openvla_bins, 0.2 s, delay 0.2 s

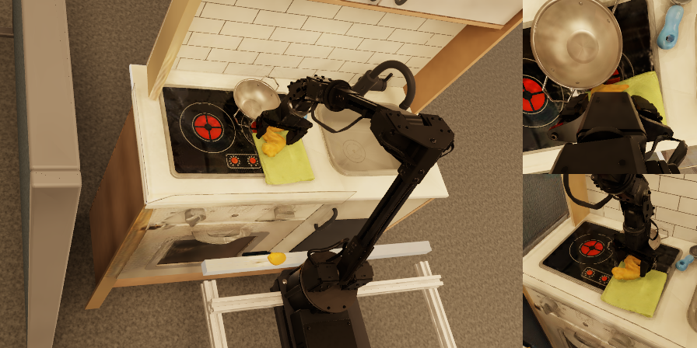R 26 -75 1097, -40 43 81, 92 19 35, 56. Camera 864, 40 -46 -80

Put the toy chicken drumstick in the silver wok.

129 128 129 127 127 129 255
